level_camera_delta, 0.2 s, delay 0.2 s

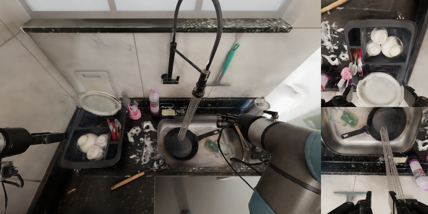R 245 413 241, -3 73 68, -100 -1 -4, 32. L -397 439 177, 2 87 48, -100 2 -1, 88. Camera 866, 0 82 57, 100 0 0

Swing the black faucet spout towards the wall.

R385456597544497502468
